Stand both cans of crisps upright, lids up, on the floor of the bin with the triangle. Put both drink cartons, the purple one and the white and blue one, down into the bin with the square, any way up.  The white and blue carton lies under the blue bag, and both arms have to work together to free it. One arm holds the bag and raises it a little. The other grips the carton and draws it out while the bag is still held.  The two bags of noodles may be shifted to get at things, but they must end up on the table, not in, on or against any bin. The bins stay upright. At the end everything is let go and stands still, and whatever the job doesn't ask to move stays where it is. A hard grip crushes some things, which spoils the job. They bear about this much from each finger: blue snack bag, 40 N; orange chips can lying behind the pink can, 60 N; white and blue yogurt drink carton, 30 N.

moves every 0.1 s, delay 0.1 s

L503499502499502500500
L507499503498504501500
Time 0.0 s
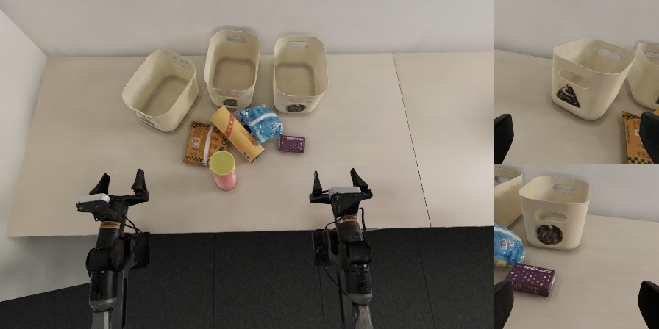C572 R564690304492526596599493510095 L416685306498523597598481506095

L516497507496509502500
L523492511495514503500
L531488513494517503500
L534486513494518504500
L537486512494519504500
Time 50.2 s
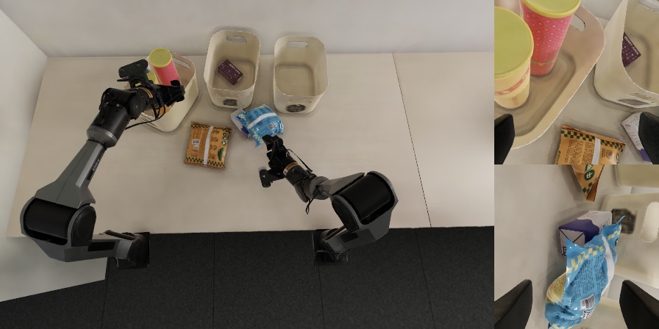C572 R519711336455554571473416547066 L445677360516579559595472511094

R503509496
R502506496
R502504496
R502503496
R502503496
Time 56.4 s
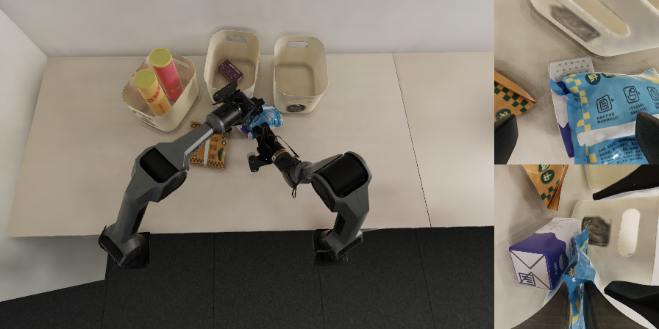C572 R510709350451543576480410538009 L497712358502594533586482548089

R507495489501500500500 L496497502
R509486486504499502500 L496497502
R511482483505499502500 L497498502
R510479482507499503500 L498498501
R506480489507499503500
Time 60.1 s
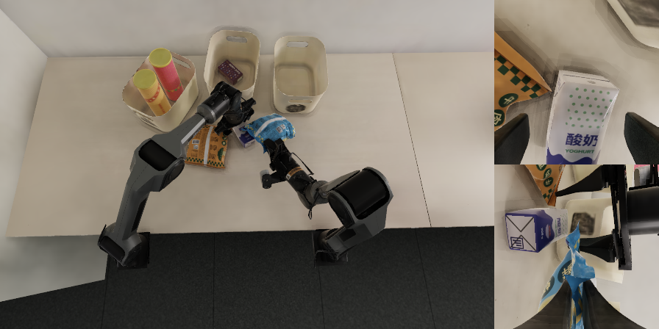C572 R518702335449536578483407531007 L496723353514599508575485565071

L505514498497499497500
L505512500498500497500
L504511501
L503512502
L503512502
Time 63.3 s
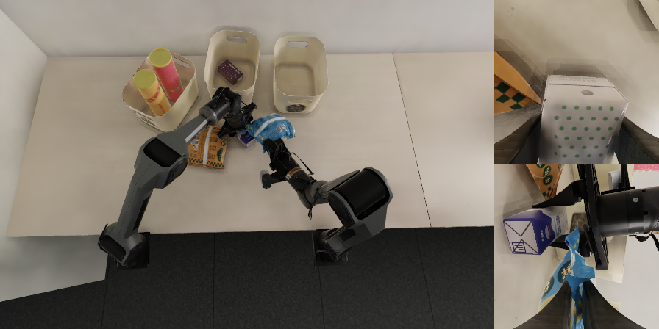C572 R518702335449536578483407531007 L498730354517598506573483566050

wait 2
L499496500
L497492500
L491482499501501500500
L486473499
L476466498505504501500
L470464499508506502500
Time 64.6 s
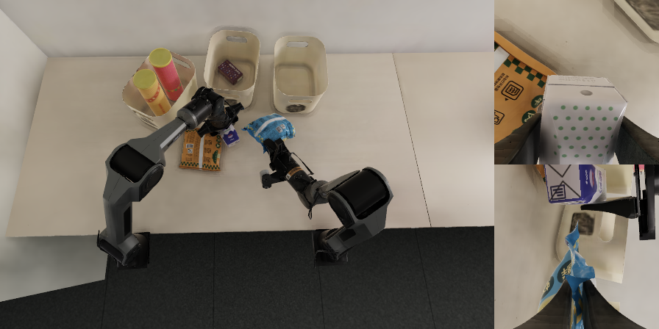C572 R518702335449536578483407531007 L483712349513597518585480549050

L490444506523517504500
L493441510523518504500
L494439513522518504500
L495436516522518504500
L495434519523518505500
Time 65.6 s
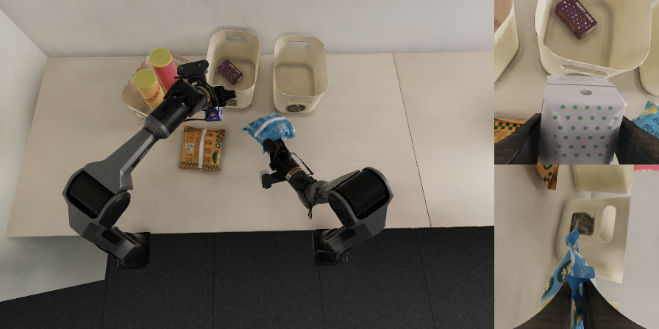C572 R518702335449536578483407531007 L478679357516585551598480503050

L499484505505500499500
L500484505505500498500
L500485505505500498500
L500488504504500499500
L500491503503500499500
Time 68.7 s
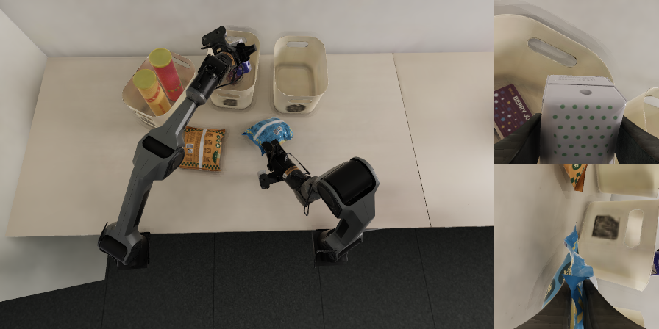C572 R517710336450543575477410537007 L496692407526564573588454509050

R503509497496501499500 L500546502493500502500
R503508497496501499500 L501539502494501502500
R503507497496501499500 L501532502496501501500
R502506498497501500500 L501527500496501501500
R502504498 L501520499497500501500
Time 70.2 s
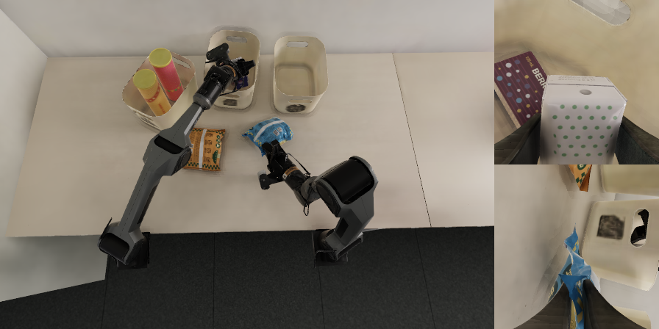C572 R518711336450545574478411539007 L496712408524570567589457513050

L500509497
L501509497
L500509497
L500507498
L500506498
L500504499
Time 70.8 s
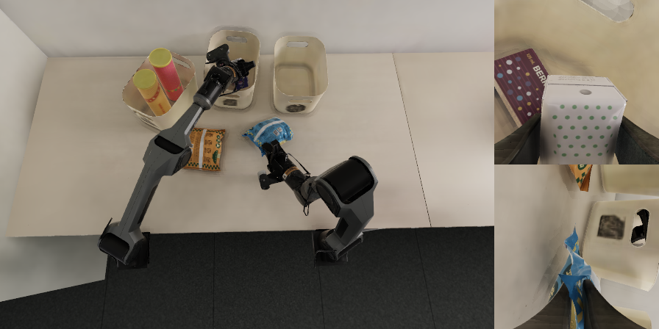C572 R518712336450545574478411539007 L496714408524571566589457514050

L500502499
hold
hold
hold
L501498500
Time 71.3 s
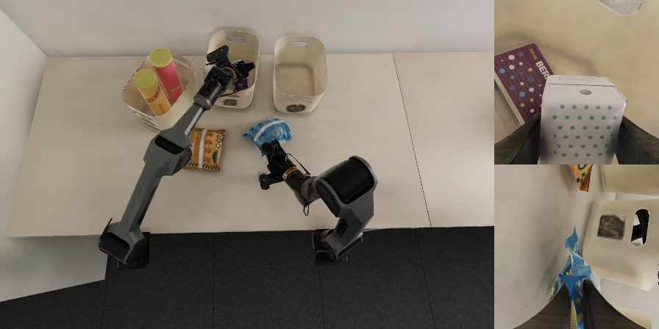C572 R518712336450545574478411539007 L496715407524572565589458514050

L501498500
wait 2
R500499500500500500540 L500499500500500500517
R500500500500500500540 L500499500500500500517
R498493502504499500540 L500499500500500500510
R495485506508498501540
R495485506507498501540
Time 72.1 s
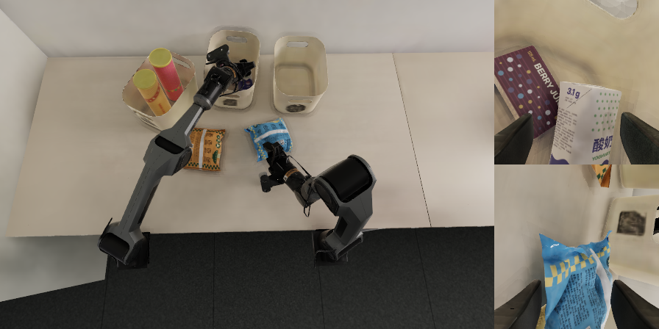C572 R519716334453551572477414545069 L496714408524572566589457514065

R495488505506498500527
R496491504504498500511
R496493503503499501500
R497495502
R498497501
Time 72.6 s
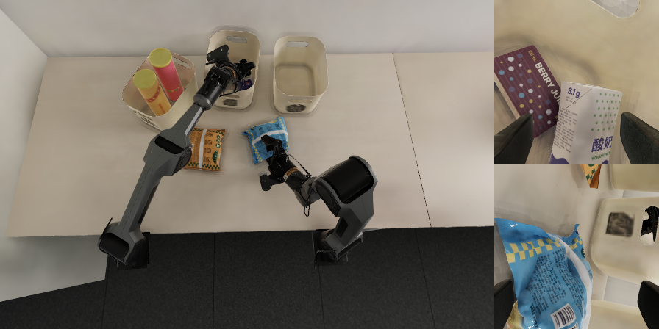C572 R519713335452547574477412541095 L496714408524572565589457514065

R498498500
hold
hold
L500494499501500500500
L500488499502500499500
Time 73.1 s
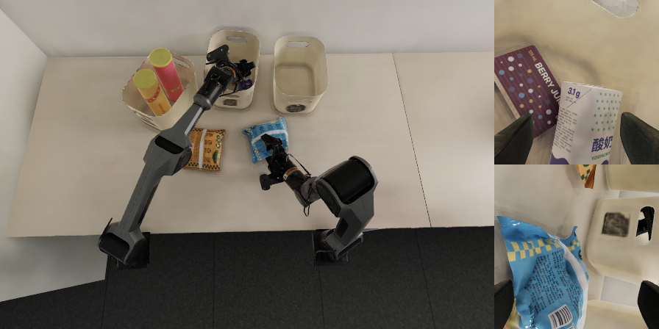C572 R519712335452546574477411541095 L495714407524572565590458514065

L500473497505500498500
L501458497509500496500
L502455499510500496500
R502500497499500499500 L503451496510500496500
R504500494 L502452491508500497500
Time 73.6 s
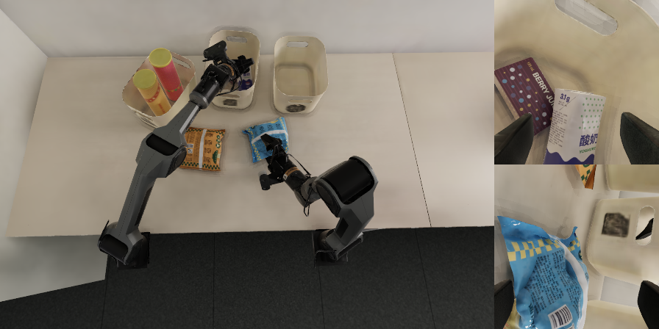C572 R518712335451546574478411540095 L495703406525567570589455512065

R506501492498500498500 L501458489507500498500
R511502483495500497500 L496460483505500499500
R516503474493500496500 L492463477502500500500
R517504473493500495500 L491469478
R517505474493500495500 L490474476499501501500
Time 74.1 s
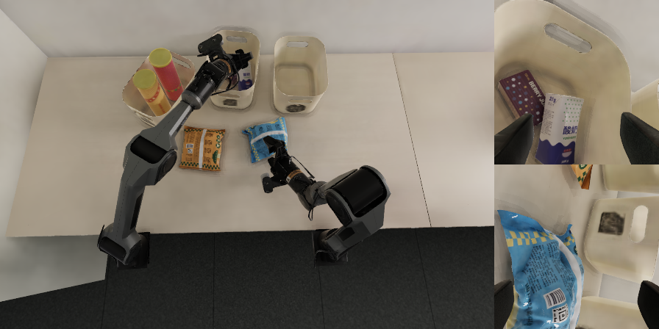C572 R521709330452548573477412542095 L493688399525565572588454510065

R515505476493500495500 L489481475497501502500
R514506477493500495500 L489486475496500502500
R513507480494499496500 L490490477496500502500
R513507483495500496500 L492492480496500502500
R510507487496500497500 L495495486497500501500
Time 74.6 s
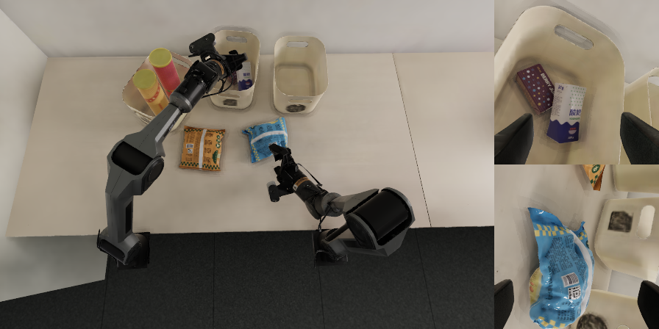C572 R526708323453553571474415546095 L488682391523568569590457512065

R508507488496500497500 L496495488497501501500
R508507489496500497500 L497496489
R508507488496500497500 L496496489498501501500
R508507488495500496500 L496495490
R508507488495500496500 L496495490498500501500
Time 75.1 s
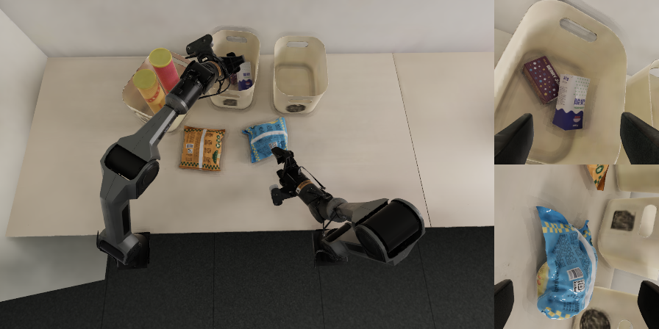C572 R527707321453554570474416548095 L487681387523570567590458513065

R508508488496500496500 L496495489
R508508490496500497500 L497497491
R507508492497500497500 L498498494
R505508494497500498500 L500498496
R505508495497500498500 L500499496
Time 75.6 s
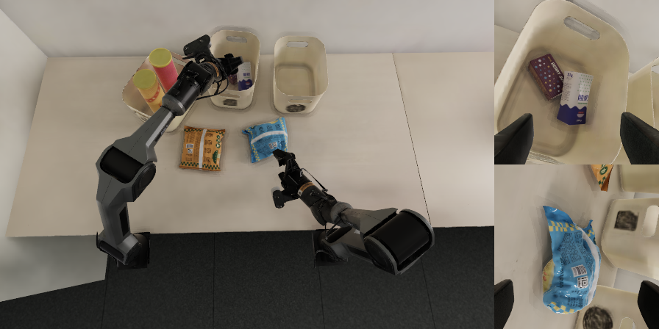C572 R528707320454556569472417549095 L485680386522571566590459514065

R505508495497500498500 L500498496
R505508495497500498500 L500499496
R504507495498500498500 L501499497
R502505497
R501503499
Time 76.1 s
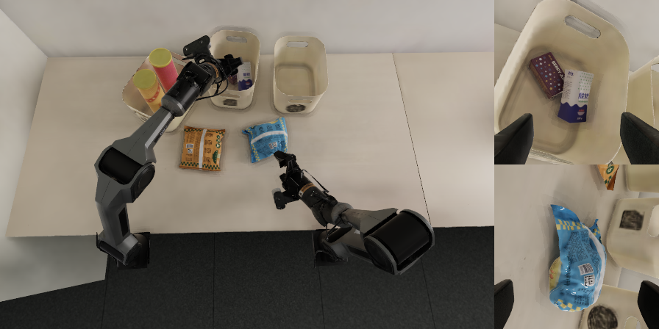C572 R529709318455558568471418550095 L485680385522572566590459513065

hold
hold
hold
hold
hold
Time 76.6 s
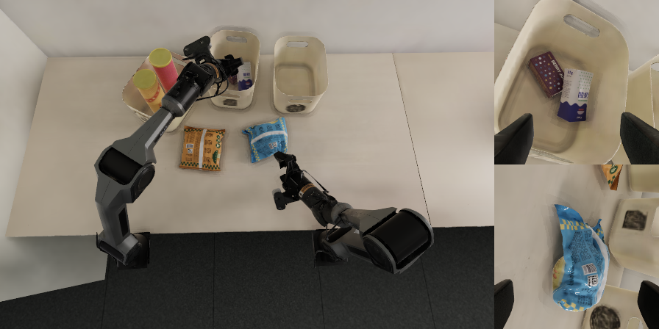C572 R529709318455558567470419551095 L485680384522572566590459513065

hold
hold
hold
hold
hold
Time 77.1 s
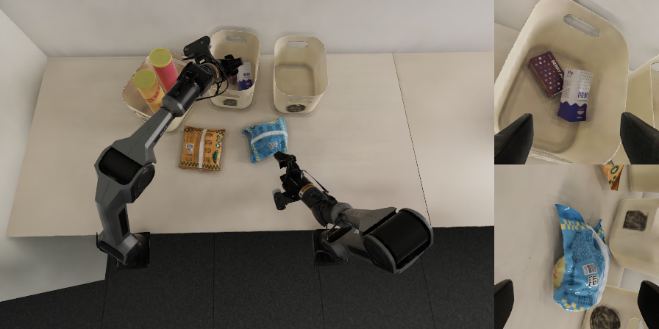C572 R529709318455559567470419551095 L485680384522572566590459513065

hold
hold
hold
hold
hold
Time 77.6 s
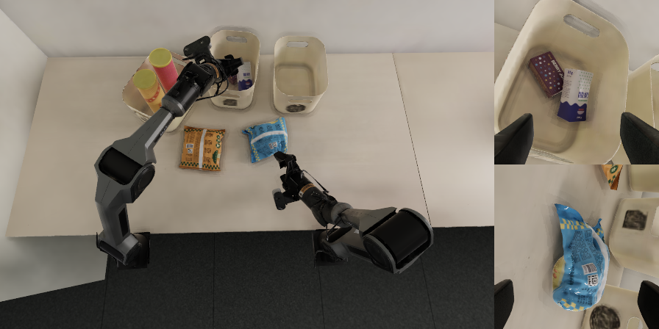C572 R529709318455558568471419550095 L485680384522572566590459513065

hold
hold
hold
hold
hold
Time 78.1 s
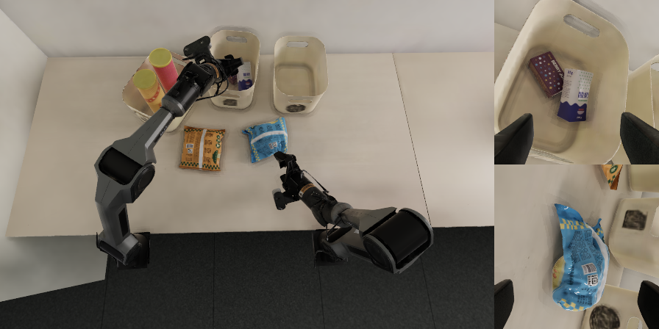C572 R529709318455558568471419550095 L485680384522572566590459513065

done
